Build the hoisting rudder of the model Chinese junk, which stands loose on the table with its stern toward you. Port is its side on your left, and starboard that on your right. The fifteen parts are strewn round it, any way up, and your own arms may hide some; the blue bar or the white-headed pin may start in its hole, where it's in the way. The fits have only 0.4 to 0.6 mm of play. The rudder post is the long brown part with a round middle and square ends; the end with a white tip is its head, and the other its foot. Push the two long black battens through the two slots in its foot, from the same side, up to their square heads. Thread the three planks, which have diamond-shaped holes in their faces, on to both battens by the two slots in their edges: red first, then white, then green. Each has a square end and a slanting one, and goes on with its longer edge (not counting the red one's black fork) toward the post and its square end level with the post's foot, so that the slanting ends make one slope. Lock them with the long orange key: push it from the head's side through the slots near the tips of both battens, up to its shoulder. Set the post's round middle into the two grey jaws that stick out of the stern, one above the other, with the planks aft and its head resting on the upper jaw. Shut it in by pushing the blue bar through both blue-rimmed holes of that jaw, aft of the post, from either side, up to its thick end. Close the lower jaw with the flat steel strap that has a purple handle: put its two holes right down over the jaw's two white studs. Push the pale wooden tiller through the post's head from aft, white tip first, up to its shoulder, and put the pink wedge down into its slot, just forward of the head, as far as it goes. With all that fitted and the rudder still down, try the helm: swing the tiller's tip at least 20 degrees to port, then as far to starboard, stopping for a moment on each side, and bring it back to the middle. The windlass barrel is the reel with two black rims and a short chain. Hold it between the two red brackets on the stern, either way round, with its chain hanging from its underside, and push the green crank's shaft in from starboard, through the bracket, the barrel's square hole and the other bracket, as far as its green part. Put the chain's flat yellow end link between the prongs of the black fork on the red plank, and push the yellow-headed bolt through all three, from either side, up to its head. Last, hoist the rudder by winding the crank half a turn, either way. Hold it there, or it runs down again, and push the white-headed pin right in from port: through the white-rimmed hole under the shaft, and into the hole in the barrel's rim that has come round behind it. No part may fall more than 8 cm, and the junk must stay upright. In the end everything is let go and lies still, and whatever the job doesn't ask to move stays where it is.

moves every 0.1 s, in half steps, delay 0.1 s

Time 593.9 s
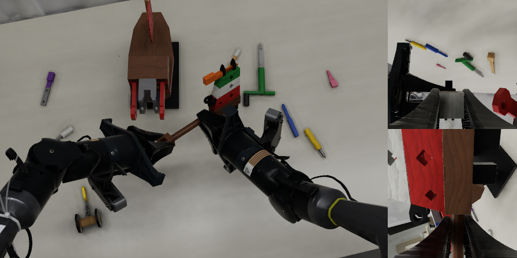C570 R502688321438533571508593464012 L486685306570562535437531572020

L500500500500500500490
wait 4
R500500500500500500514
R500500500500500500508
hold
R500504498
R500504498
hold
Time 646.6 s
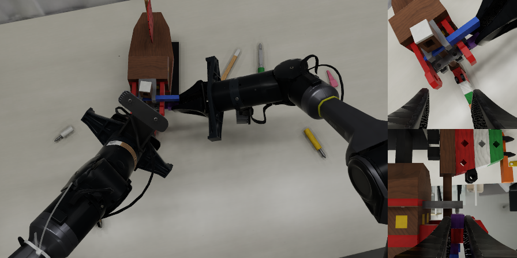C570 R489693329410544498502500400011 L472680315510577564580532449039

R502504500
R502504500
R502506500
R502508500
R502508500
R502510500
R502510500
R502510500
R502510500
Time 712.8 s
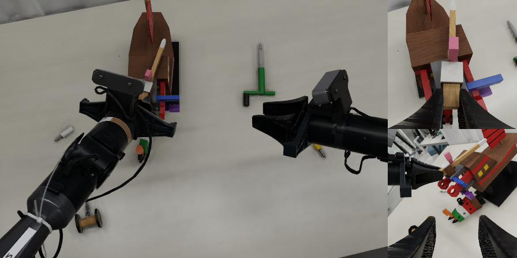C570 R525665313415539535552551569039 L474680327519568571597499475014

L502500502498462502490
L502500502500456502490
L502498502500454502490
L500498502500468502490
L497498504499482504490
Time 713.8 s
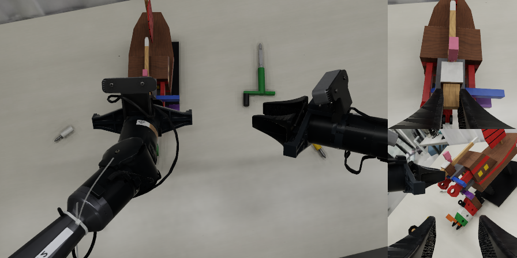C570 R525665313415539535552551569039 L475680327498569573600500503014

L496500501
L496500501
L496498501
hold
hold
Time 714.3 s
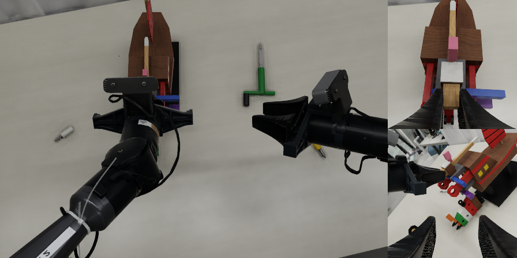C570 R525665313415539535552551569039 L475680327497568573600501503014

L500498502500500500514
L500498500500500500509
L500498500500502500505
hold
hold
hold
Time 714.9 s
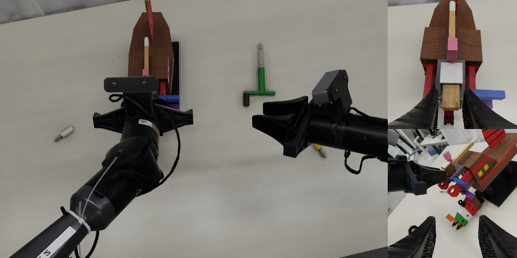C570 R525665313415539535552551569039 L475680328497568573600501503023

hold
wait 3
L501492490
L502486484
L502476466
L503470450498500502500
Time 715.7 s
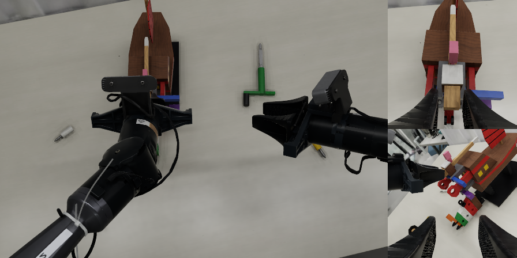C570 R525665313415539535552551569039 L475677326498568573600500503023

L497500417487514522500
L490534394478528542500
L479568384470540559506
L471584385467546564506
L460588392465550566505
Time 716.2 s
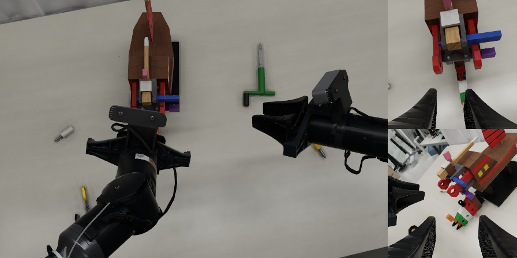C570 R525665313415539535552551569039 L472682307491576564595526482028

L453588395465552566500
L445584400463554564500
L440580401464554562500
L432576406462554561500
L423576409462554561500
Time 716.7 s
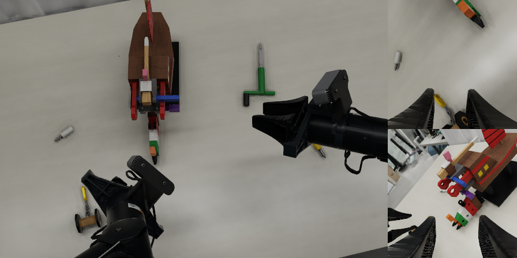C570 R525665313415539535552551569039 L461699286477584550561552441030

L423570425464550556500
L424566437469544548500
L442554462477532533500
L458548480485522522500
L480532495492514511500
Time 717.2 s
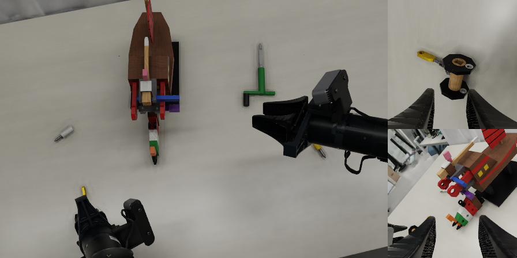C570 R525665313415539535552551569039 L447711274464584540527551418030

L490518499497508506500
L496510499
L496508499
L496508499
L496508497
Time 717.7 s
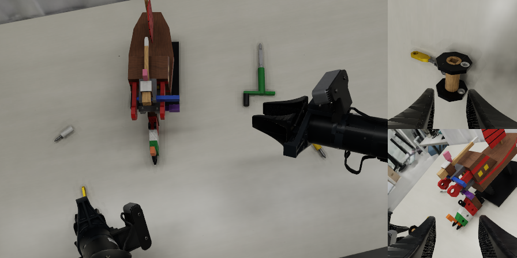C570 R525665313415539535552551569039 L446712274464584540523550417030

L496506497
L498504500
hold
hold
hold
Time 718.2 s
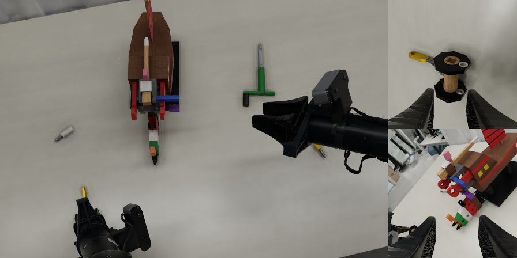C570 R525665313415539535552551569039 L446713274463584540523550416030

hold
L495510505
L490520511
L488526513
L490524513
L492520511
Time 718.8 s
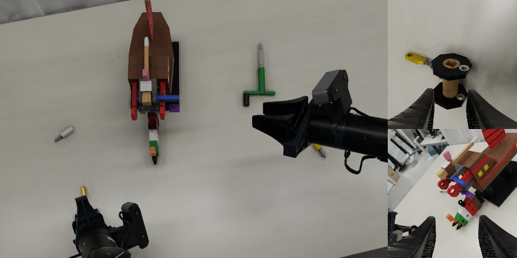C570 R525665313415539535551551569039 L444717276463584540523550416030

L495512507
L495510507
L495512507
L493514507
L493514507
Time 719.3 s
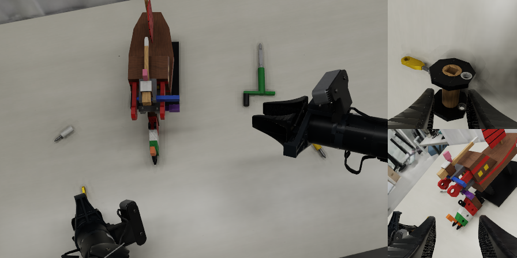C570 R525665313415539535551551569039 L443720277463584540523550416030

L495510507
L497506504
hold
hold
hold
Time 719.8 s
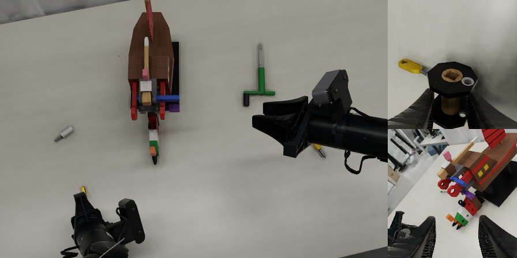C570 R525665313415539535551551569039 L442721278463584540523550416030

hold
L500500500500500500477
L500500500500500500477
L500500500500500500490
L500498500498500500492
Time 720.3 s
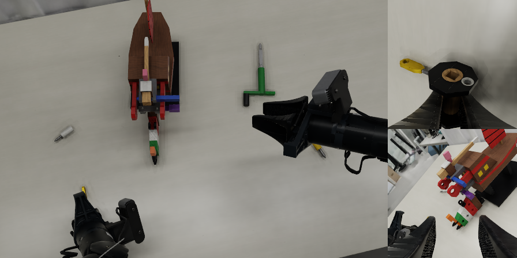C570 R525665313415539535551551569039 L442721278463584541522550416016

L500498500498500500492
L500498498498500500492
hold
hold
hold
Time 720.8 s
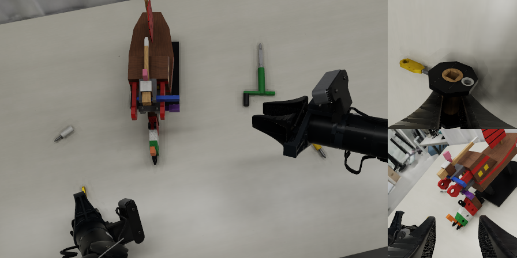C570 R525665313415539535551551569039 L442721278463584540521550416016

hold
hold
hold
hold
L502498502
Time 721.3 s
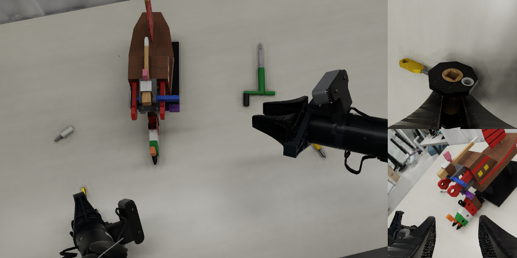C570 R525665313415539535551551569039 L442721277463584540522549416016

L502498502
L502498502
L502498502
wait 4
R502490512500506498500 L502486502
R507480525501510496500 L502474500
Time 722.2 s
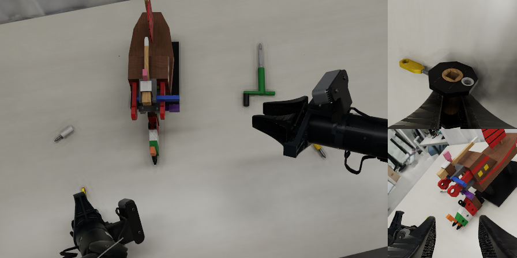C570 R525665313415539535552551569039 L442720278464584540522549416016

R508510558493524489500 L511454510494484485490
R509546582487536480500 L518442517490466472490
R508580592483544476496 L536448517488454454490
R510600594482548471500 L551462509487450444490
R513610586486548468500 L563472508491450434490
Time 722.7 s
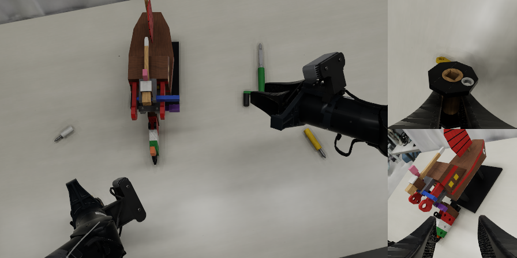C570 R526672327430551550571548552036 L448711281475593529551537422016

R516612579488548466500 L571474513495450431490
R523618570491550462500 L575470524503448430490
R526618562493550461500 L580466535509446431490
R535618553498552453500 L577458545511444431490
R540618548501552448500 L572454550513442433490
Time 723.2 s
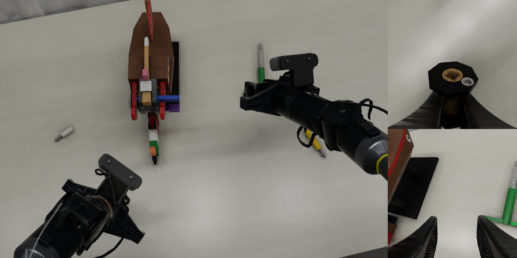C570 R529696340464569563593528523036 L461706284510596524586504449016

R543606540507546448500 L563448557515438433490
R545592538513542451500 L555444560517436436490
R534566535513528463500 L545442558514434437490
R524544533511518475500 L537442555512432439490
R513522524508508487500 L526446550510432439490
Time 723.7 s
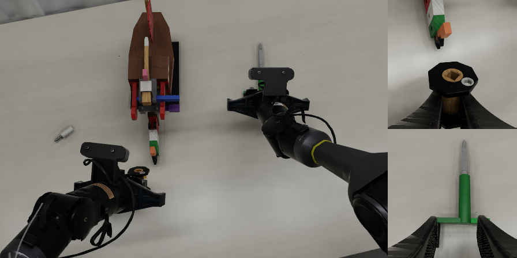C570 R535716347502572569600498499036 L473696294536583542593466489017

R506506513505502493500 L518448545508430441490
R503500506 L511452542506430440490
R503498504 L507456539504430440490
R503498504 L503462537502430442490
R503500504 L497468536497430443490
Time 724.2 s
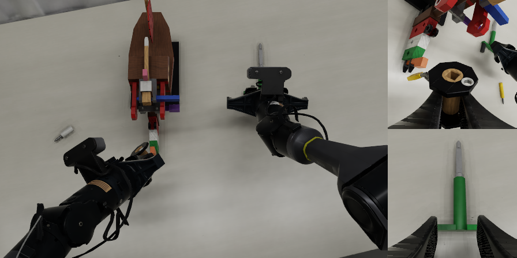C570 R535717348503571570600497498036 L477687302541566563567432528017

R504500503 L493476537495428443490
L491484537494428443490
L491498539495434449490
L493506539494440453490
L495506536497454465490
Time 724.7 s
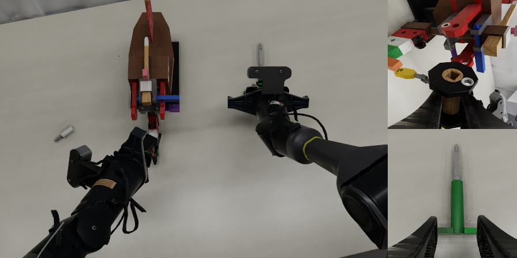C570 R536716348505570571600495498036 L477684309530556578517417553017

L500502532499466474490
L499498524502478484490
L498496516503488492490
L499496510504494499490
L499496508
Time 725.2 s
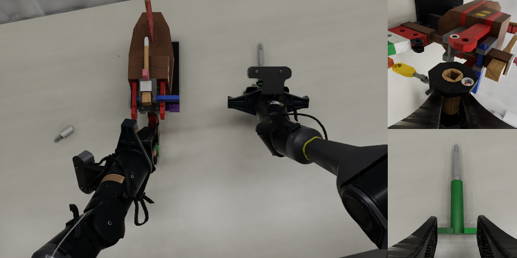C570 R536716348505570571600495498036 L477685312525554581499417556017

L499496506
L497494506
L497496506
L499498504
hold
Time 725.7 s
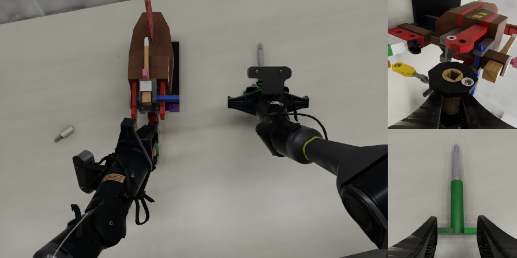C570 R536716348505570571600495498036 L477685313523553582498416555017

hold
hold
hold
R501510508
R502518518
R500514518
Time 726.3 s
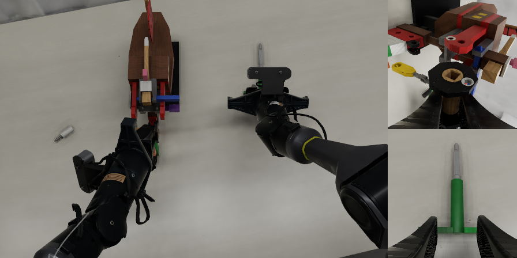C570 R536718349505571570600494499036 L477685313523553582499416554017

R499508522
R499506524
R499508524
R500504518
R500504518
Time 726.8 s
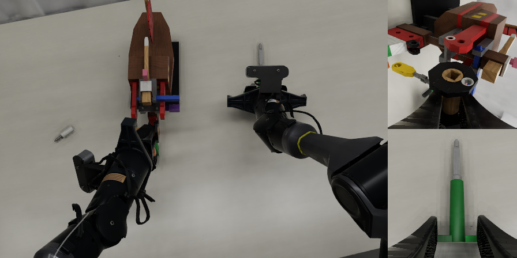C570 R536721351506571570600494498036 L477685313523552582499416554017

R498504518
R497506520
R497508520
R498506516
R497502510
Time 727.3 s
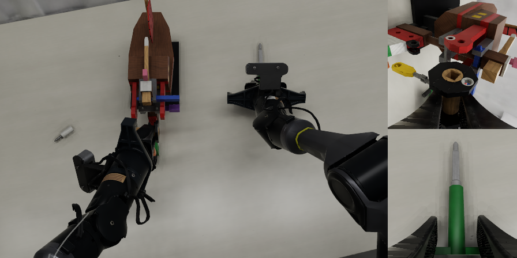C570 R536723354506570571600494498036 L477685313523552582499416554017

R497502506
R497502504
R497502504
R497500504
R497500504
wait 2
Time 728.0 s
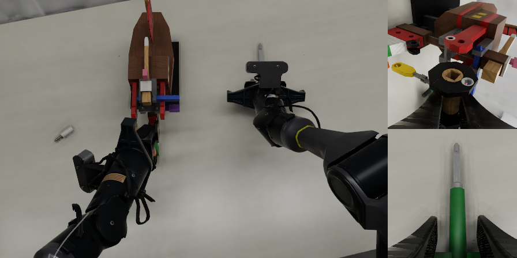C570 R536723355505571571600495498036 L477685313523552582499416554017

hold
hold
R500500500500502500471
R500500500500502500471
R500498500500500500486
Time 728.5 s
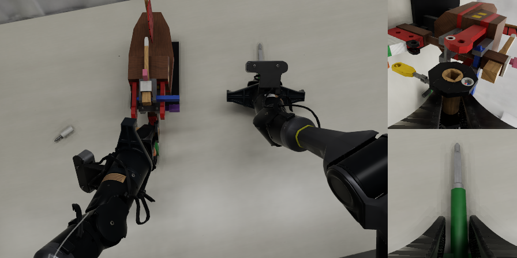C570 R536723355505571571600495498015 L477685313523552582499416554017

R500498500502500500494
R500500500500500500494
R500498500500500500494
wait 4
R500488500 L502492502502494498490
R500478500 L501484504504488497490
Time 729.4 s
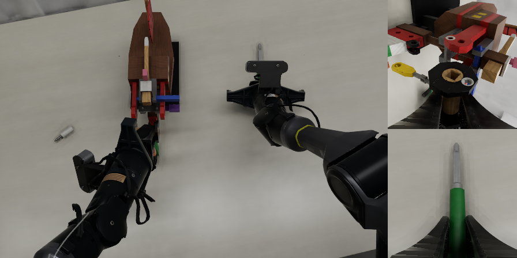C570 R536723355505571571600495498015 L477685313524552582499416554017

R493438489500476500490 L499496506500482498490
R485398480500452500490 L493514505496476501490
R474372468506434501490 L492518501496482503490
R465366457510426497490 L492512499498490502490
R457372446514428500490 L494504499
